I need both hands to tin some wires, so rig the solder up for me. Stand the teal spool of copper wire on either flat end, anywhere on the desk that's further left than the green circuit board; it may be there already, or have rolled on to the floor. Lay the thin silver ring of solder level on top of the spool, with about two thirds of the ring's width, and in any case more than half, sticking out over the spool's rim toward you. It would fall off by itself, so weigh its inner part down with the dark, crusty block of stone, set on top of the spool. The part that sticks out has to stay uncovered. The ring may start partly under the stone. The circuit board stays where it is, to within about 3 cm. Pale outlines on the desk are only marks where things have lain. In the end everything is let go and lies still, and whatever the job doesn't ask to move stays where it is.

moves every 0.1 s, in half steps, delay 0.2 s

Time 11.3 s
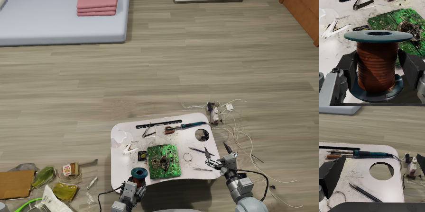C557 R564705330481529594598496521092e604682167 L477721294525553581596495473051e386629242

L454518521535502492490
L461520519535502492490
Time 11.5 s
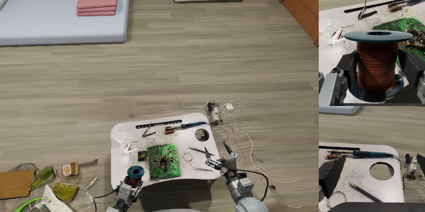C557 R564705330481529594598496521092e604682167 L472722296527541587596495472051e385631238

L460518521537502492490e495572393
L463526520534500496490e496592289
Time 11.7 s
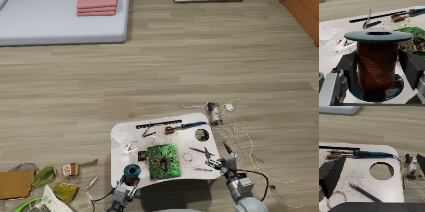C557 R564705330481529594598496521092e604682167 L468722298529529591596495471051e386636238

L461516513528500496490e506578260
L439522518536500494490e575618156
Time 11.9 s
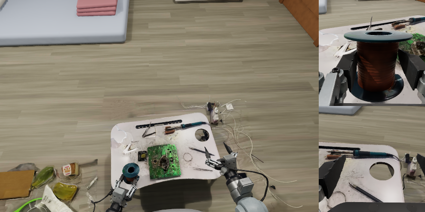C557 R564705330481529594598496521092e604682167 L468724300531519593595494469051e386642233

L427524513530498500490e584600183
L399536507530492504490e638616154
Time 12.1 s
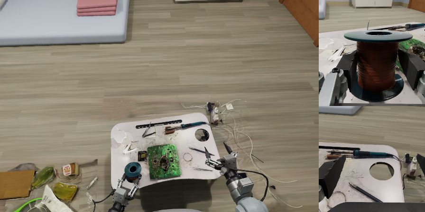C557 R564705330481529594598496521092e604682167 L472724301534513593594492467051e387649222

L362548495521486511490e629580192
L341556481513480519490e616548237
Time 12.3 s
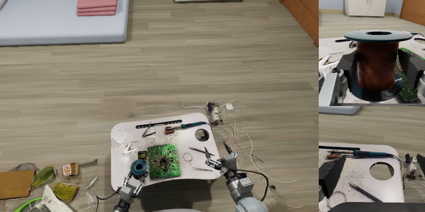C557 R564705330481529594598496521092e604682167 L479722304538503592592488462051e390657211

L336560469503480522490e594516292
L368554467497484518490e568498356
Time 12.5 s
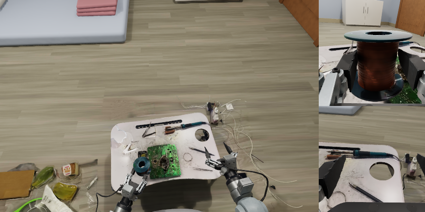C557 R564705330481529594598496521092e604682167 L479721307539496592591489461051e397664196

L421540481501490508490e570520415
L476520498510496499490
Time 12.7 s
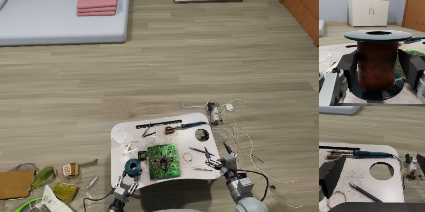C557 R564705330481529594598496521092e604682167 L466726304534497594594495466051e405667180

L486518503510496497490
L482520501508498499490
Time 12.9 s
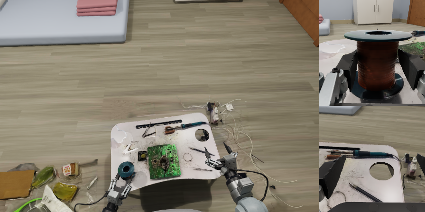C557 R564705330481529594598496521092e604682167 L461729303533497594594497467051e412669171

L486516501e584540474
L486514501
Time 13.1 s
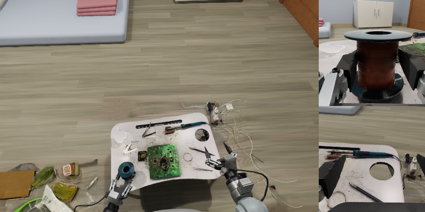C557 R564705330481529594598496521092e604682167 L461731303533493594594497467051e422675167

L492512501502498498490
L496510502e548524495
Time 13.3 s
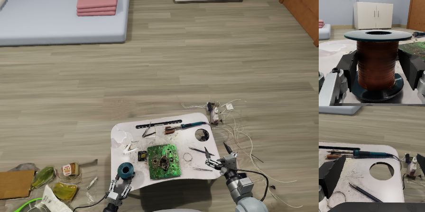C557 R564705330481529594598496521092e604682167 L460733303533492594594497467051e429678164

L496506502e538516497
L494502502
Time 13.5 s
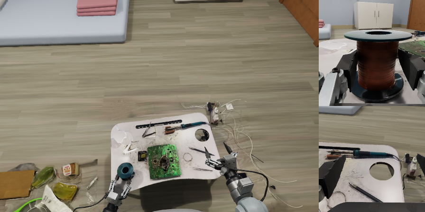C557 R564705330481529594598496521092e604682167 L460734303533491594594497467051e433680164

hold
hold
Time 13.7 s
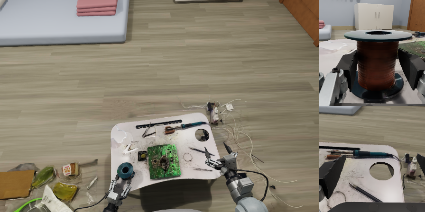C557 R564705330481529594598496521092e604682167 L459734304532491594595496468051e436682164

hold
L500502498500498500540
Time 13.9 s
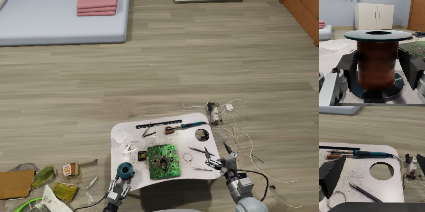C557 R564705330481529594598496521092e604682167 L459734304532491594595496468051e436682164

L500502498500498500540
L500502498500500500538
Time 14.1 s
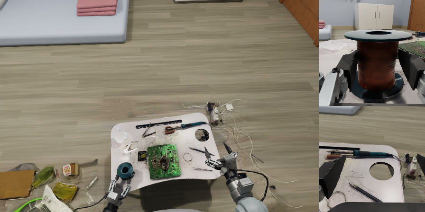C557 R564705330481529594598496521092e604682167 L459734304532491594595497468053e437682164

L500502498500500500520
L500504498500500500507
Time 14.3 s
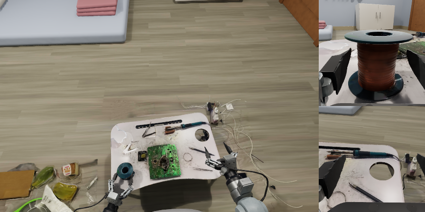C557 R564705330481529594598496521092e604682167 L459734304531490595595497468079e437682164

hold
L500504498
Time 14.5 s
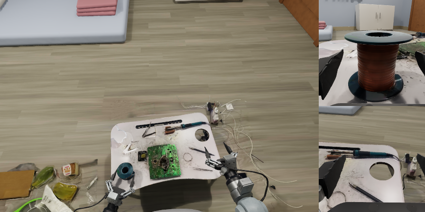C557 R564705330481529594598496521092e604682167 L459734304531490595595497468092e437682164

L502504498
L502504498
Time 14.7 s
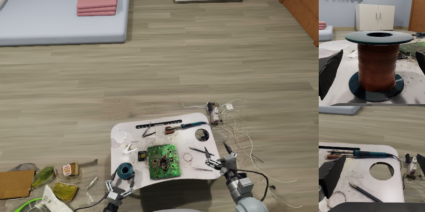C557 R564705330481529594598496521092e604682167 L459734304531490595595497468092e437682163

L495482480496500502500
L491458461492500503500
L494468468494502502500
L503456486488502503500e521464453
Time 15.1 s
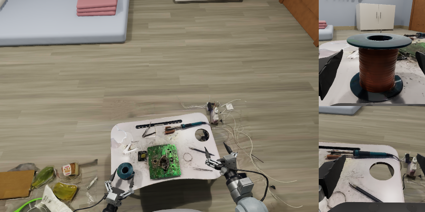C557 R564705330481529594598496521092e604682167 L458732302531492595595497469092e436680161

Re518496505 L503442492478500506500e522448443
Re520494505 L503424490482500507500
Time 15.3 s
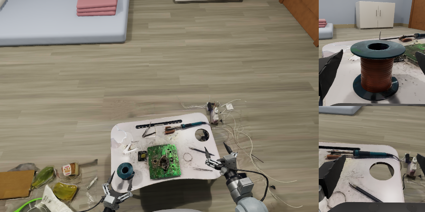C557 R564705330481529594598496521092e604681168 L457729299531496595595497468092e436674156

L524444502477502508500
L542470509469502510500
